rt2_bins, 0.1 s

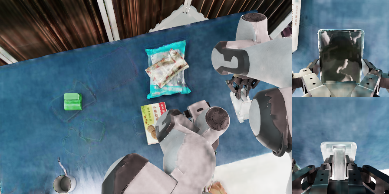R 459 -390 122, -50 -1 -86, 3 -100 0, 19. L 356 -208 53, 0 0 -100, 18 -98 0, 73. Camera 252 17 1245, 23 -5 -97, -21 -98 0

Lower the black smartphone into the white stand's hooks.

0 128 128 128 128 128 128 255 127 133 138 128 128 128 156
